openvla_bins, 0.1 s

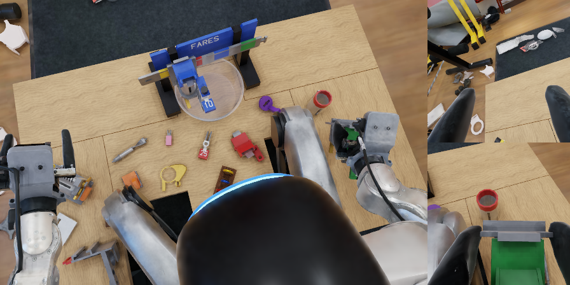R 275 -27 641, 9 -63 77, 100 9 -4, 58. L -283 -4 525, -26 -84 47, 90 -5 42, 68. Camera 942, 0 -22 -97

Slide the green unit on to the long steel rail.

128 128 128 128 128 128 50 128 128 128 128 128 128 208
